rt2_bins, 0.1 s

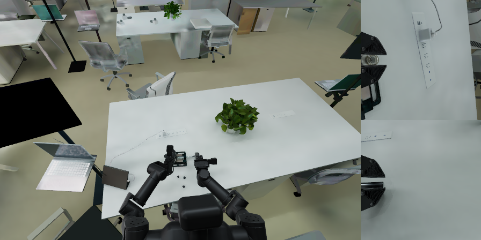R 627 -104 29, 71 3 -70, -70 -4 -71, 18. L 638 105 102, 82 -9 -57, -11 -99 0, 18. Camera -50 78 1301, 65 -3 -76, -3 -100 2

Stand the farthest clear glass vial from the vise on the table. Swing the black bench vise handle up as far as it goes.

0 128 128 128 128 128 128 214 128 128 127 128 128 128 255
